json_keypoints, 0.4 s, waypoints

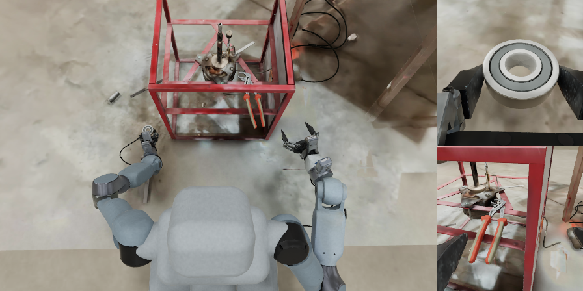R 420 -324 543, 93 27 -26, 29 -96 4, 101. L 594 389 60, 83 24 -50, 28 -96 0, 64. Camera 29 -9 1514, 31 -1 -95, -1 -100 1
{"right": {"points": [308.6, -356.7, 574.2, 402.4, -266.3, 541.0, 437.4, -382.5, 545.6]}, "left": {"points": [494.4, 359.9, 120.5, 605.7, 348.4, 60.0, 582.2, 429.3, 60.0]}}

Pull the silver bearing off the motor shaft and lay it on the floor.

{"left": {"points": [492.1, 363.5, 90.8, 597.4, 373.6, 30.3, 584.5, 415.2, 30.3]}}
